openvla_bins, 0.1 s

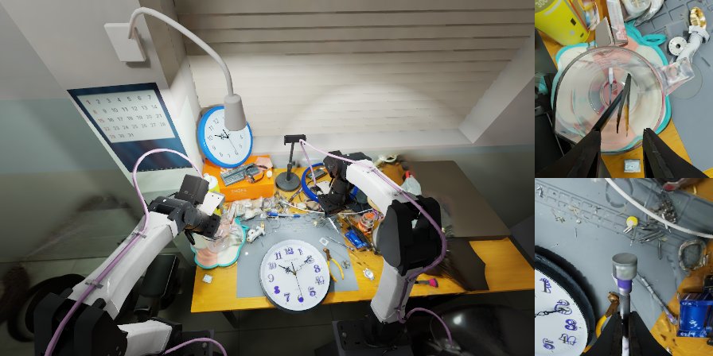R 215 128 803, -9 69 72, 91 -24 34, 4. L -177 151 724, 14 33 93, 93 28 -24, 27. Camera 822, 0 -65 -76

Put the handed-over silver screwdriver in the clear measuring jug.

123 126 125 126 130 134 0 130 128 127 130 129 129 80
